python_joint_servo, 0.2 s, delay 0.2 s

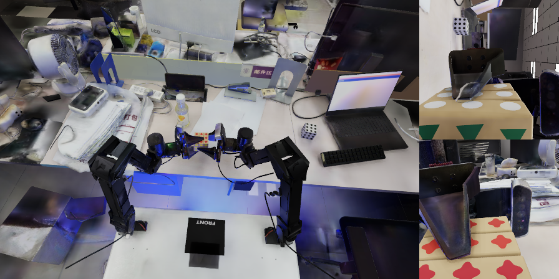R joints 28 115 49 64 -60 2, 321 38 153, 3 100 -1, 100 -3 -7, 57. L joints -21 100 30 71 51 -89, 317 39 159, 31 -95 -2, 2 -1 100, 57. Camera -182 0 941, 55 0 -83, 5 -100 3
right.servo_j([0.481, 2.009, 0.859, 1.114, -1.047, 0.031])
right.gripper.move(0.057)
left.servo_j([-0.366, 1.745, 0.518, 1.243, 0.893, -1.546])
left.gripper.move(0.057)

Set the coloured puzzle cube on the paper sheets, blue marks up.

right.servo_j([0.481, 2.011, 0.861, 1.114, -1.048, 0.031])
right.gripper.move(0.016)
left.gripper.move(0.023)
